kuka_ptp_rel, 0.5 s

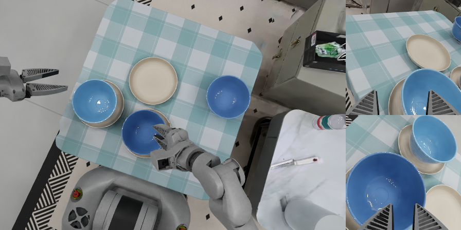R joints 3 -53 -55 -112 3 -17 67, 522 -13 165, 16 56 -81, 82 38 42, 29. L joints 24 73 16 -82 -49 50 -58, 582 368 175, 46 -58 -67, -55 -78 30, 70. Camera 526 -60 976, 9 2 -100, 32 -95 1

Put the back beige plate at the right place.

R: PTP_REL {A1 9.69, A2 7.65, A3 -9.69, A4 17.86, A5 -5.62, A6 15.20, A7 -1.47}
R: GRIP(29.4)
L: GRIP(71.3)
